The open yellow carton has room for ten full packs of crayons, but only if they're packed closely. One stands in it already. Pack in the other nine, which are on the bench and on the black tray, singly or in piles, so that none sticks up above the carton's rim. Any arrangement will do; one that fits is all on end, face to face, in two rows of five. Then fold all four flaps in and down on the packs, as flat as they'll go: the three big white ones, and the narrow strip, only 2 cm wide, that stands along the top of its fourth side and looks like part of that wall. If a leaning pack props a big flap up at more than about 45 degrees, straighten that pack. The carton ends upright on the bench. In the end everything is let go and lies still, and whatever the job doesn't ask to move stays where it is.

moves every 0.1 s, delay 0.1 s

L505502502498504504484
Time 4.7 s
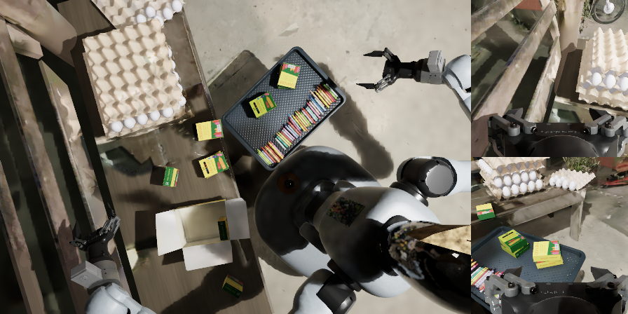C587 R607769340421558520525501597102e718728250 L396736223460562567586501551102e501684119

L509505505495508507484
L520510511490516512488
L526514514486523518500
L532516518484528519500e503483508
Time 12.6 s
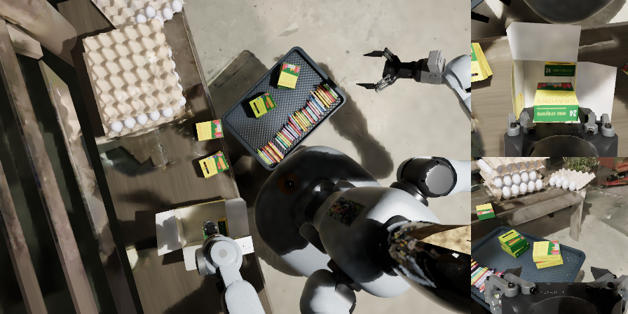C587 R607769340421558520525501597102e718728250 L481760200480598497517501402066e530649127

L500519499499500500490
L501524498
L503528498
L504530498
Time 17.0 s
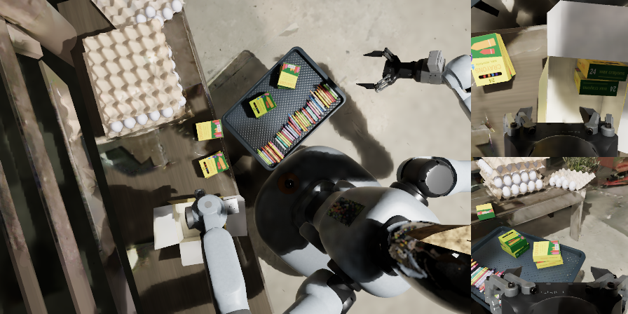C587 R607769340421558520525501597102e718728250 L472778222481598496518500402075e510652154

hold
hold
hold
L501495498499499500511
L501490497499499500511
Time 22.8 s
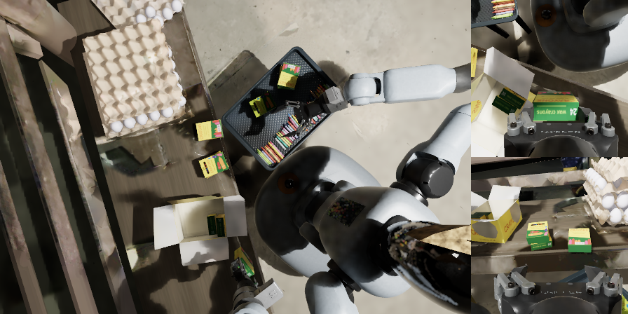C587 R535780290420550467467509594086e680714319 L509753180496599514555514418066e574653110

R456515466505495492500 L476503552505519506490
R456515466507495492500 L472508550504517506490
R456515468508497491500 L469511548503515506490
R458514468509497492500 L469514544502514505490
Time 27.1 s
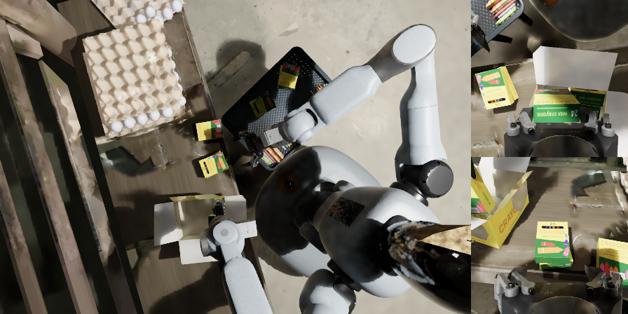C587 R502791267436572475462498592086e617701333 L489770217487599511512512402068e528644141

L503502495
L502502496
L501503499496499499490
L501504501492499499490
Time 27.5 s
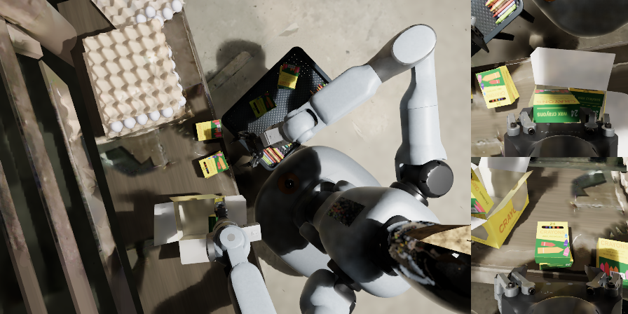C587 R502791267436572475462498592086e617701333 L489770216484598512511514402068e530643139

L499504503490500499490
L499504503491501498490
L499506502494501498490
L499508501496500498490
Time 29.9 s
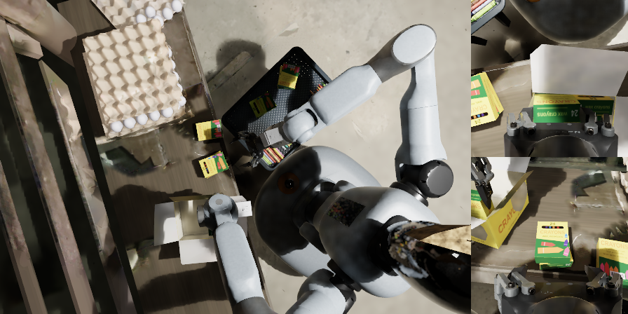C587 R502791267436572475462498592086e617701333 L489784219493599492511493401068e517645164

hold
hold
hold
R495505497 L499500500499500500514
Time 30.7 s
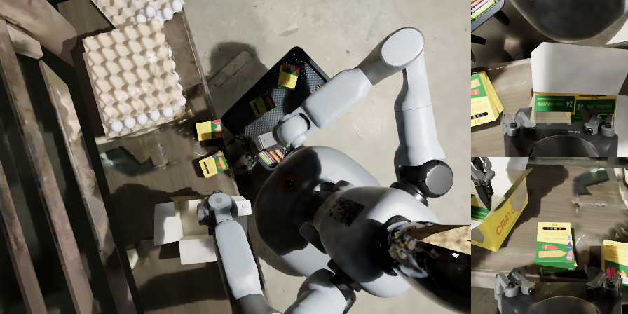C587 R497795264436573475462499593086e610703332 L488785219492599492511493401076e517645165

R484517495e477507494 L501488500
R489511497e484503495 L501479500
R494509499 L501473501
R497504500 L499471503
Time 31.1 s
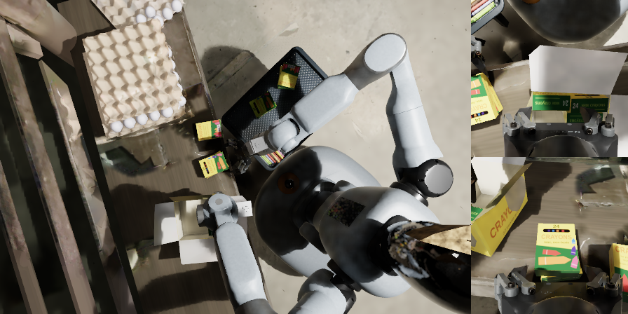C587 R492801261436573475462499592086e602705330 L489779218493599491511492401076e520644163

R499502501 L498473503
L499484502
L499494502
hold
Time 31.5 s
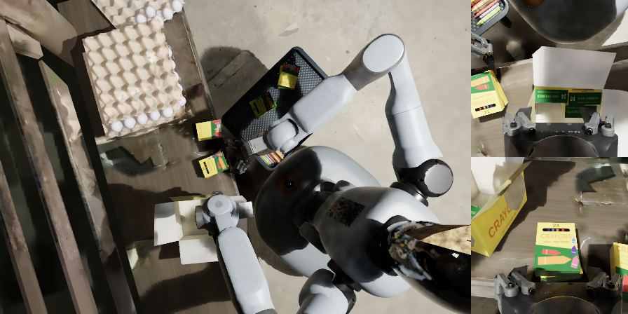C587 R491801261437573475462499593086e602706330 L489771219492599492511493401076e524641159

hold
R500500501501501500463 L500500500500500499510
R500500500501500500463 L500500500500500499510
R500500498500500500473 L499500500500500500508
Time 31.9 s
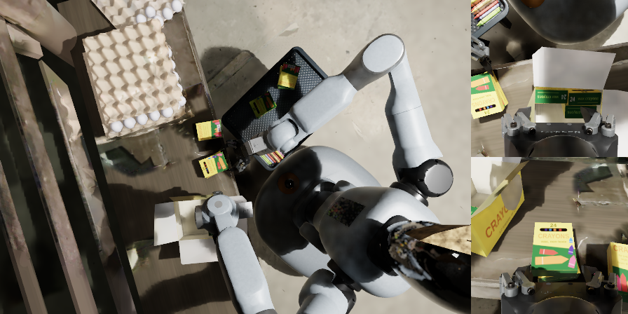C587 R491802262436573476463498593072e602706330 L489771219493599492511493401081e524641159

R500500499500500500484
R500500500500500500484
R500500500500500499484
hold
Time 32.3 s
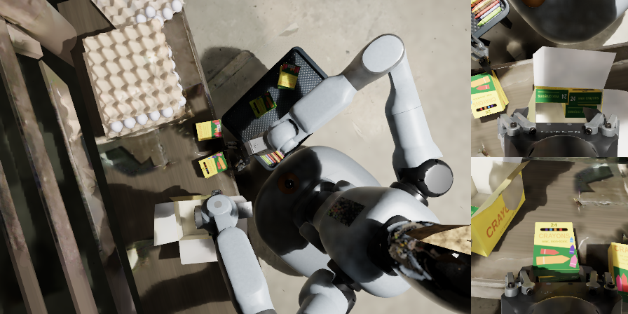C587 R491802262436573476463498593066e602706330 L489771219493599492511493401086e524641159

hold
hold
R501496500 L501494501500499500500
R501492500 L501489502501498499500
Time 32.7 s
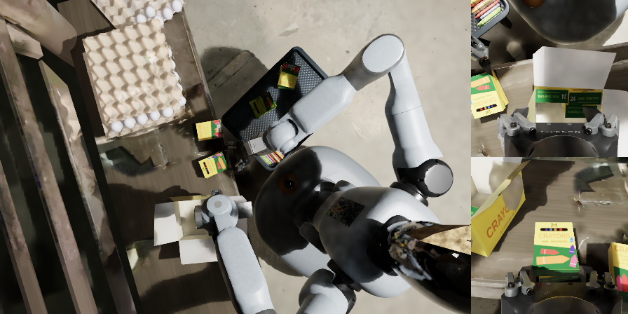C587 R491801262437573476463498593066e602706330 L489771219493599492511492401086e524641159

R503482499498499504490 L500479509504492495500
R504472497496498507490 L500472516507486492500
R509464491491495516490 L498466524511480487500
R512458484487492524490 L499464528513475482500
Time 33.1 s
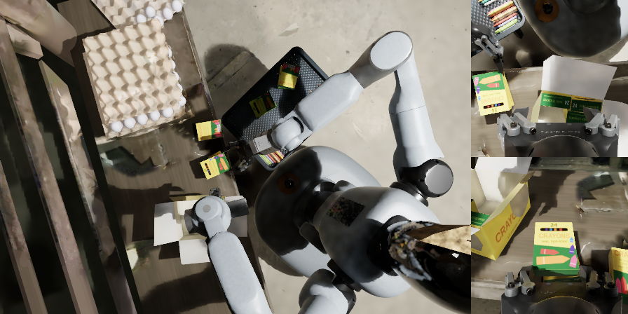C587 R492794260432567471460499592066e608706332 L491763223505600498525497403086e524642156

R521465481483491527490 L495463528513475481500
R523470478481490529490 L495464526512478481500
R522478480482491528490 L495472519509485486500
R520483483483492526490 L495481512506491491500
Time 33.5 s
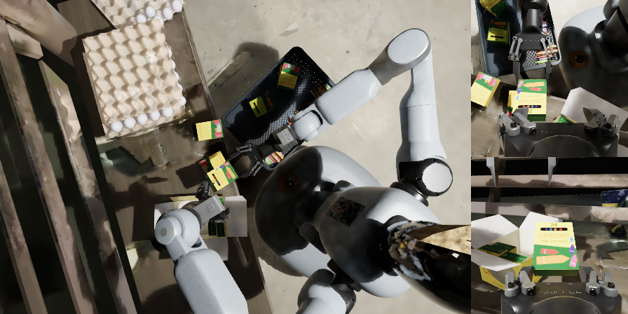C587 R498777251418525448446500584066e624715335 L492749234529594520554501416086e519646149

R514491489487495519490e492523498 L498491505503496496500
R508498495492498512490e487513498 L498497501
R503500497497499505490
hold
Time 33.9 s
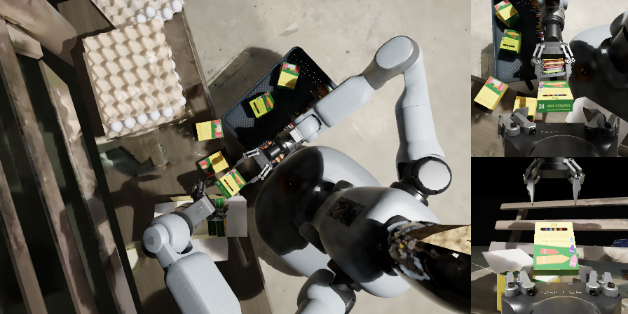C587 R503773245420496440440499580066e623725335 L491745236533591525559501419086e517648148

R499500502
R499499502
R499499502
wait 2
L502507502500499500500
L504514503499498500500
L508522503499498500500
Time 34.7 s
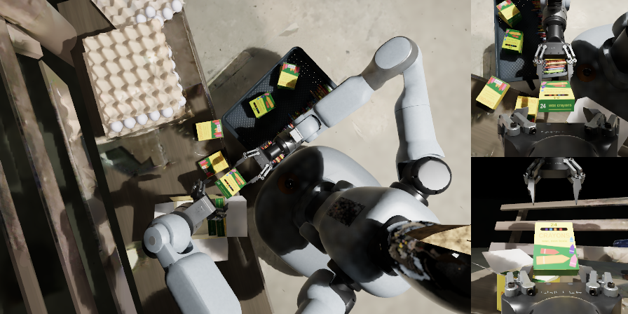C587 R503773246420495441441499580066e623725335 L491746237532591526560502420086e517648148

L510527504499498500500
L511526504
L510522503
L507515502
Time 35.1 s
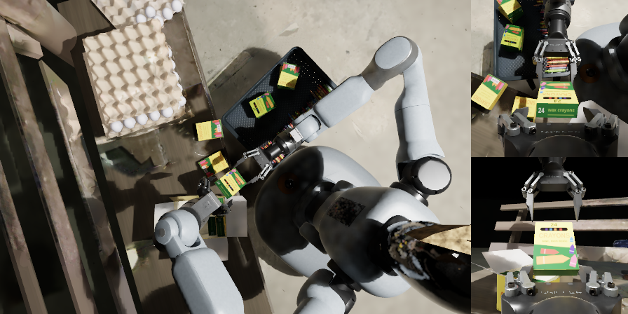C587 R503773246420495441441499580066e623725335 L494755239531591527562502421086e516648150

L505510501
L502505501
L502503500
hold
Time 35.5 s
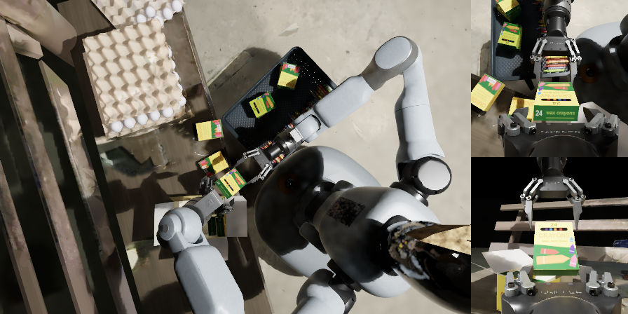C587 R503773246420495441441499580066e623725335 L495758239531591526562501421086e515648151

hold
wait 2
L500501500499500499465
L500500500499500499465
L500500501500500500473
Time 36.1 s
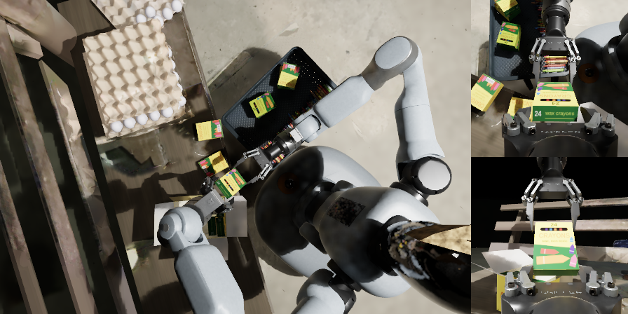C587 R503773246420495441441499580066e623725335 L495759239532591525562500421072e515648152

L500499500500500500484
L500499500500500500484
L500500500500500500484
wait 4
R500500500500500500520
R500500500500500500520
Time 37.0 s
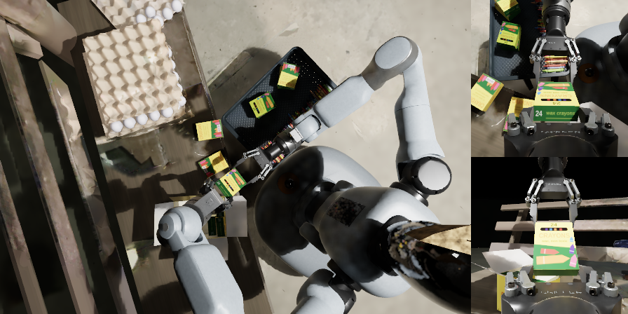C587 R503773246420495441441499580067e623725335 L495759239532591525562500421067e515649152

R500500499500500500517
R500501499500500500505
hold
hold
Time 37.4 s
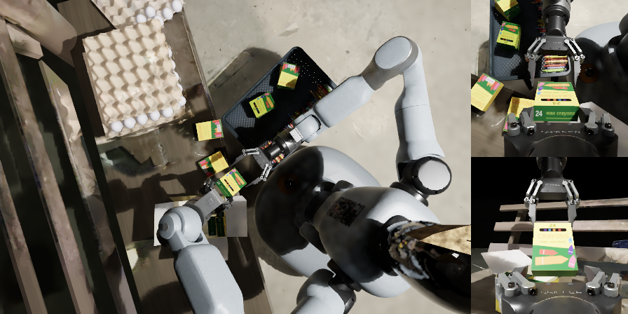C587 R503773246419495441441499581085e624725335 L495759239532591525562500421067e515648152

hold
R504501502 L499496499
R508501505 L498492497
R511504512502500496500 L492493488499503505490
R512507517504501493500 L485495480497506510490
R505512524510503485500 L480503468495511515490
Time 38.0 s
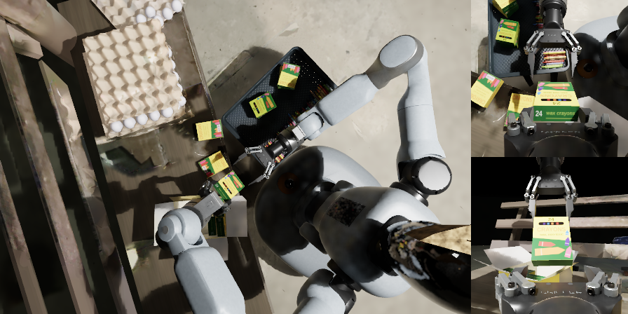C587 R506774249419499441441499581085e627722335 L493757236528593523559502419067e517647150

R499518526514504478500 L476510459493515519490
R492517527517505475500e501453499 L474512455492517520490
R489522527519505472500e484453497 L473510455491519520490
R488524524520504473500 L474506457491521519490
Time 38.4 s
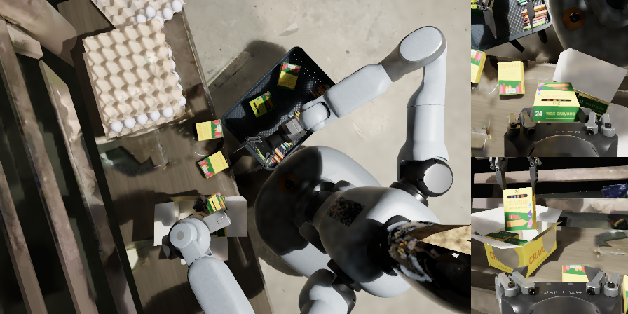C587 R506785260422538450447503585085e631709335 L482761219504600509538506408067e524644146

R487524523518504475500 L476503459491521519490e516499478
R489519518513504482500 L484500471494516514490e512501480
R490512513510503489500 L493500483496511508490
R496506507505501495500 L497500492498505503490
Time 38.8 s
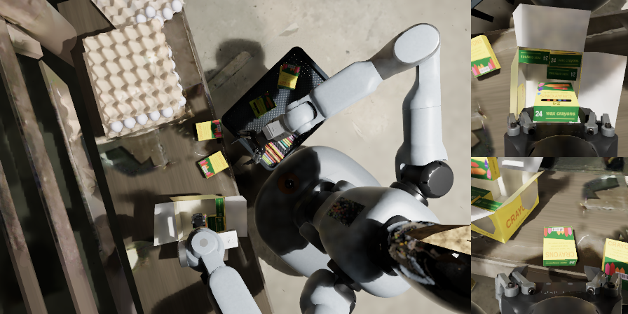C587 R503794268437570466453501588085e618697332 L472761205481598499512501401067e530643140

R497500502 L500501497
R499500502
hold
hold
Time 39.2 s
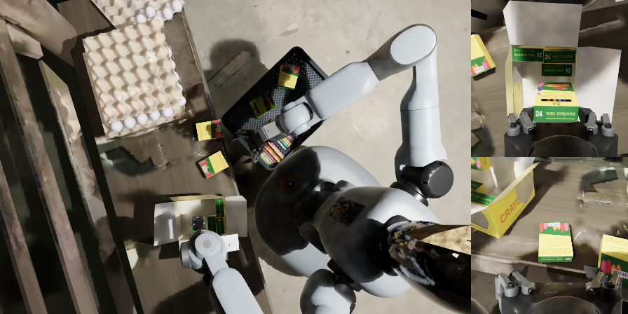C587 R502795269439573468453499588085e615695332 L472762203480598498509500400067e531643140

hold
L499507500
L498514500499500500490
L500525498
L502531498
L505533497
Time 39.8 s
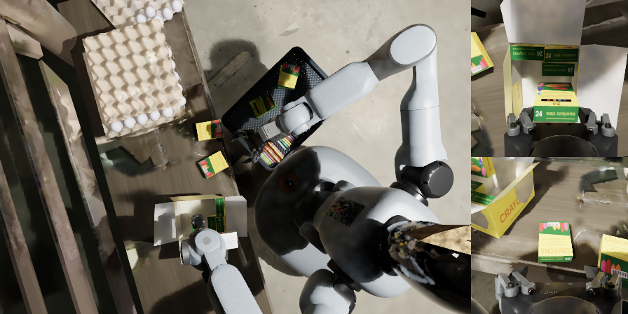C587 R502795269439573468453499588085e615695332 L471768204479598498509500400067e528644141

L506532496
L506530496
L506529496
L506522496
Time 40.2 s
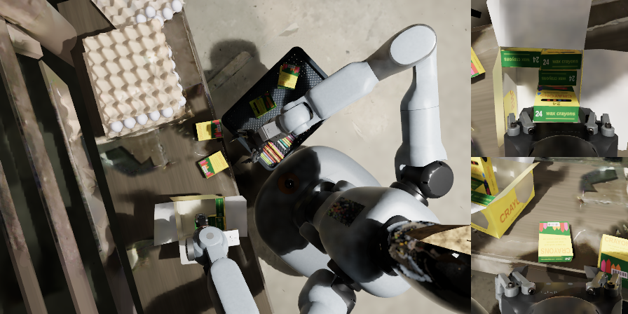C587 R502795269439573468453499588085e615695332 L472779203479598498509500400067e522646144

L507516495
L506510495
L506509495
L503505497
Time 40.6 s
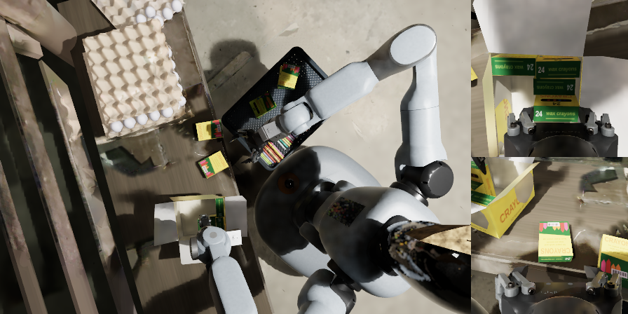C587 R502795269439573468453499588085e615695332 L474785201480598498509500400067e519648145

L502503499
L501502499
L501502499
L501501499
L501501499
hold
R494505497 L501501499500500499514
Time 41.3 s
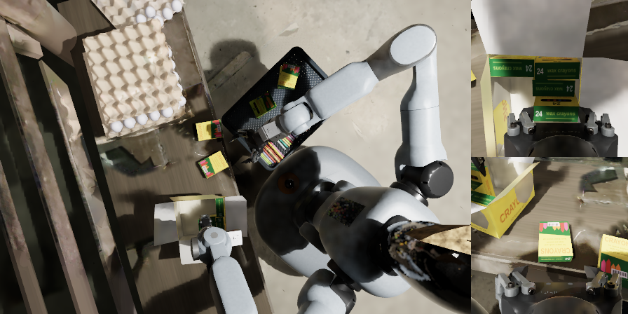C587 R502795269439573468453499588085e614695331 L474785201480598498509500400067e519648145

R487511494500499499500 L501501499500500500510
R480519490 L500500499500499500508
R476522489500498499500
R480523489 L499489501
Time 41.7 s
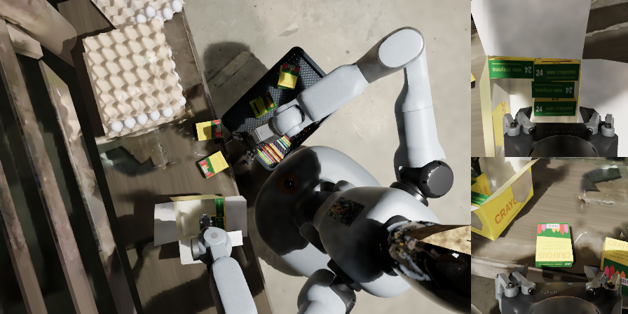C587 R496800267440573468452499588085e608698330 L475786201480598498509500400075e519648144

R483520491 L500478501
R489514493 L498466503
R493509495 L498460503
R496504497 L497474503
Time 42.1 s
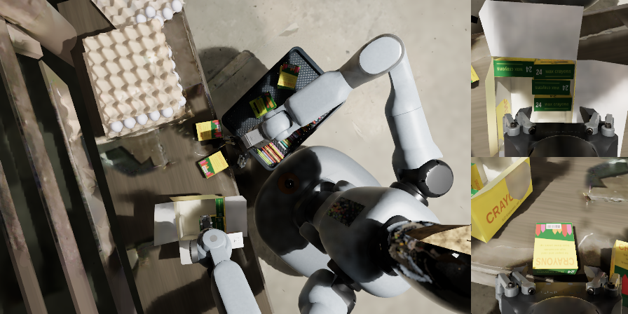C587 R490807264441573467451500587085e599702328 L476777200482598497510499400075e523646142

R498502498 L496490503
R499500499 L499499501
hold
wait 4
R500500500500500500464 L500499500500500500511
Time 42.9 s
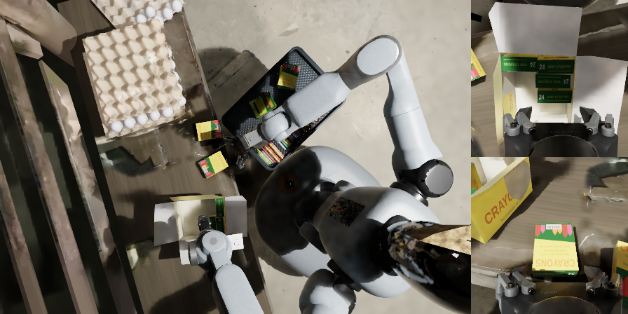C587 R490807264441573467451500587085e598702328 L475773201480598498510500400075e527644140

R500500500500500500464 L500499500500500500511
R500500500500500500474 L500500500500500500508
R501501500500500500484
R501500500500500500484
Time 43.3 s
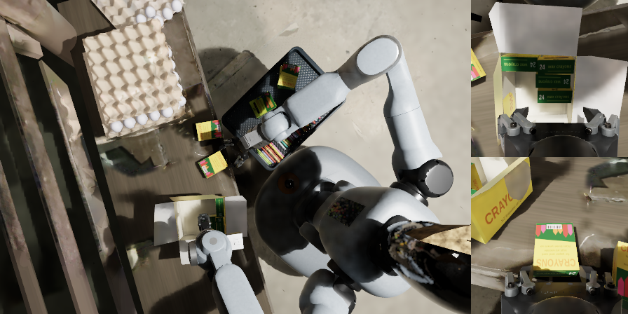C587 R490807263441573467451500587066e598703328 L475773201480598498510500400085e527644140

R500500501500500500484
hold
L501494501
L502489502501498499500
R501496500 L504483513504491494500
R501492501 L507480521507485490500
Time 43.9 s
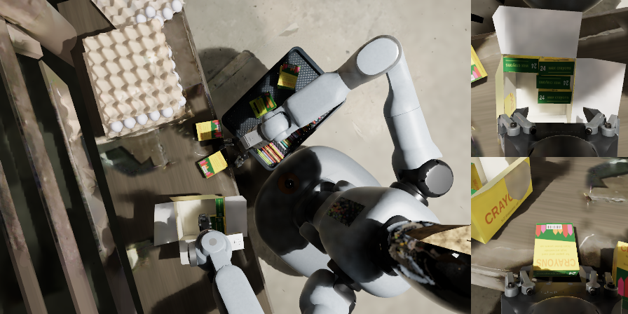C587 R490807264441573467451500587066e599702328 L477770202484599498513500401086e528644140

R504481499498499502490 L509478533510479484500
R505471496495498505490 L514480539512475479500
R509460488489495514490 L513476543513475477500
R513454482485492521490 L515472543513478476500
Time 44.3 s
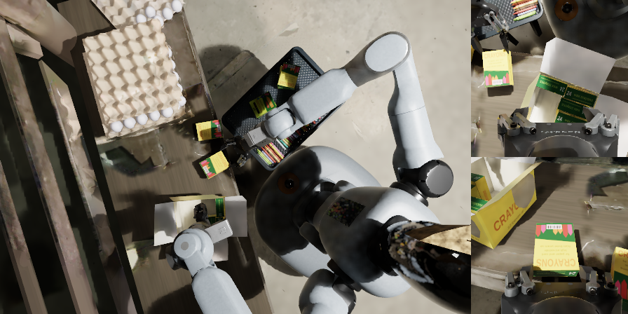C587 R491799262437568462449501586066e605702330 L484762215509599512544506411086e525645142

R521457478480491525490 L513469540512482478500
R523459475478490527490 L512468536511485479500
R524468476478491526490 L507475525508490485500
R521471477479492525490 L503483516505494490500
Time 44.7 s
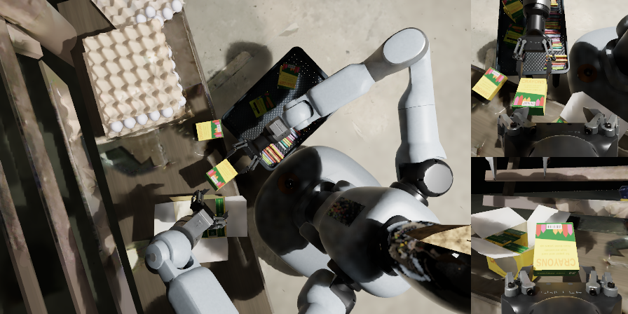C587 R497780253426527438436501577066e620711335 L490749231533589532566502425086e518650141

R514483485484495518490 L502492508502497495500
R509491491490497512490 L499499502
R504496496495499506490
R501498498
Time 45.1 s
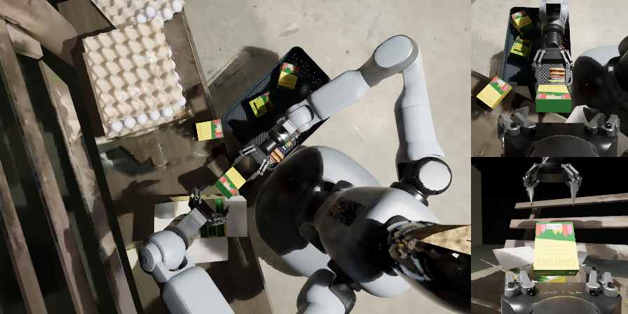C587 R503773247428496431431499572066e622723335 L491746234538585536569500428086e516651140

R499498499
R499497500
R499498500
R499498500
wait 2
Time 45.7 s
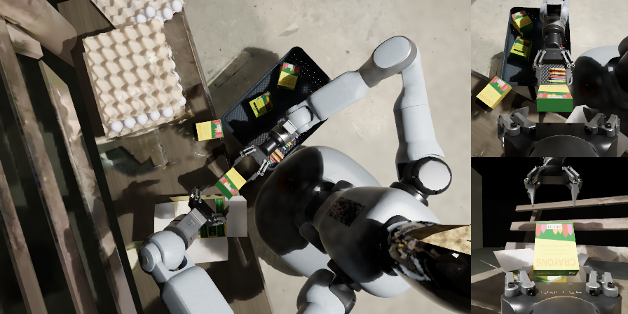C587 R503773246428495431431500572066e621724335 L491746234538585536569500428086e516651141

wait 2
L502506503
L505513505
L509521507500501501500
L512525508
L513522508
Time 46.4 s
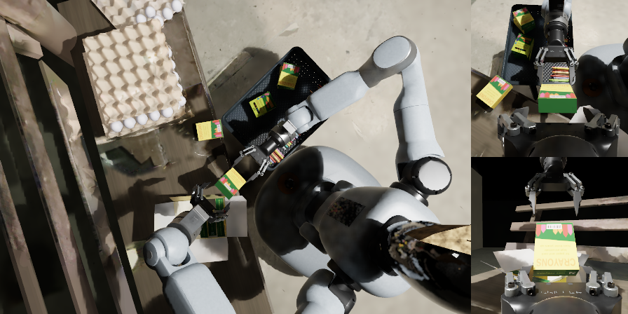C587 R503773246428495431431499572066e621724335 L492752236536585537570501428086e515652142

L512519507
L508512505
L506508503
L503504502
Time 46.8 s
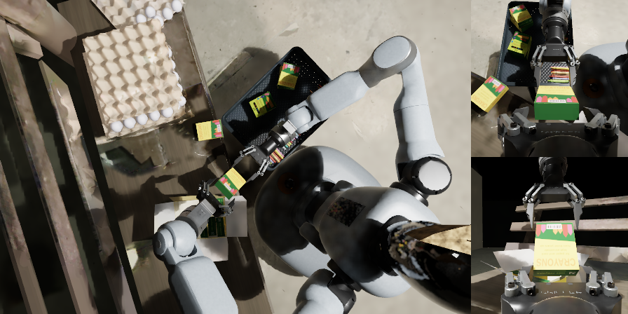C587 R503773246428495431431500572066e621724335 L495758239537585537570501428086e513652144

L503502500
hold
hold
hold
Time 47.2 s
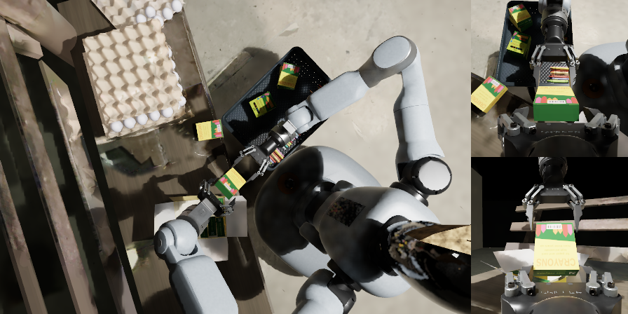C587 R503773246428495431431500572066e621724335 L496759239537585536569500428086e512652145

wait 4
L500499500500500500465
L500499500500500500465
L500500500500500500473
L500500500500500500485
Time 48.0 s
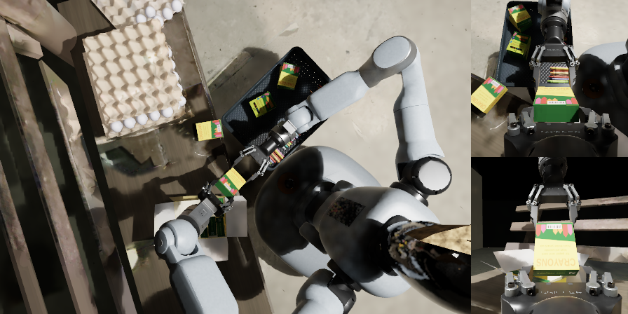C587 R503773246428495431431499572066e621724335 L496759239537586536569501428066e513652145

L500500500500500500485
L500500500500500500485
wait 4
R500500500500500500520
R500500500500500500520
R500500500500500500517
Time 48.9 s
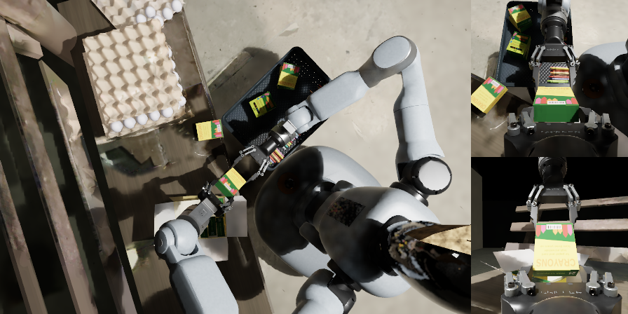C587 R502773246428495431431499572074e621724335 L496759239537586536569501428066e513652145

R501501500500500500505
hold
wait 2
R504501503 L499497499
R507501506 L498493497500500501490
